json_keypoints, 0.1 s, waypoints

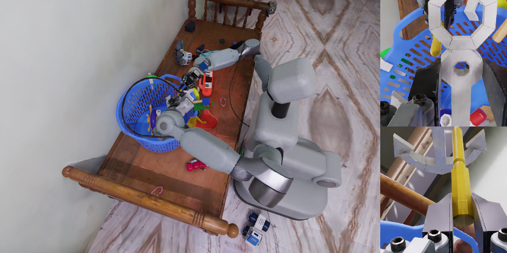R 501 9 401, 13 97 19, 80 -22 56, 13. L 464 103 457, 19 -80 -57, -80 21 -56, 27. Camera 241 638 1180, 16 -49 -86, -95 -31 0
{"right": {"points": [486.1, -107.7, 377.3, 488.1, 12.7, 391.2, 514.8, 5.4, 410.1]}, "left": {"points": [441.5, 199.3, 525.1, 445.2, 108.2, 443.6, 482.8, 98.3, 470.0]}}

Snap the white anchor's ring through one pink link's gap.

{"right": {"points": [472.5, -97.8, 373.4, 479.4, 21.1, 391.2, 495.4, 16.8, 402.4]}, "left": {"points": [441.7, 198.9, 525.2, 456.1, 105.1, 451.2, 472.1, 100.8, 462.4]}}
